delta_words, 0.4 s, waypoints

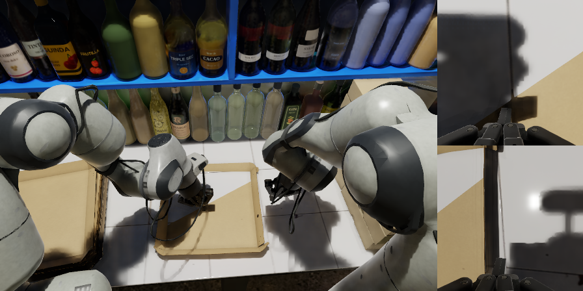R 183 887 508, -31 95 2, 95 31 1, 0. L -55 946 502, 31 95 -7, 95 -31 4, 0. Camera 962, 0 77 64, 100 0 0

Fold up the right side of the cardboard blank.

R left 5 down 35 tipaway 0 open 1 L left 7 down 12 near 5 tipaway 1 close 1
